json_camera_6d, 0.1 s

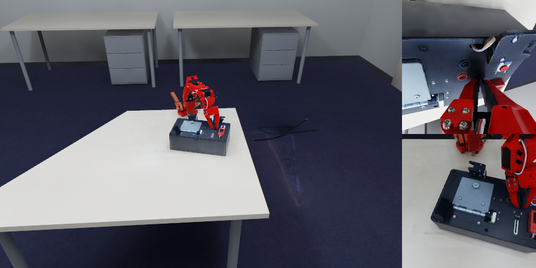R 48 -27 1373, 23 97 9, 96 -21 -17, 0. Camera 812, 0 -84 -54
{"arm": {"position": [0.048, -0.027, 1.373], "rotation": [0.142, -0.129, 0.981, 0.964, -0.208, -0.167], "gripper": 0.000}}

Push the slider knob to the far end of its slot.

{"arm": {"position": [0.042, -0.023, 1.365], "rotation": [0.169, -0.102, 0.980, 0.960, -0.210, -0.187], "gripper": 0.000}}
